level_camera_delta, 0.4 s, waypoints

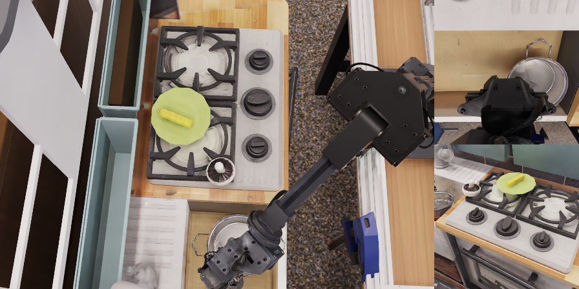R 25 813 72, 9 100 1, 5 -2 100, 29. Camera 791, 0 94 33, 100 0 0

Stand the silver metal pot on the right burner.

R501505501501500499471
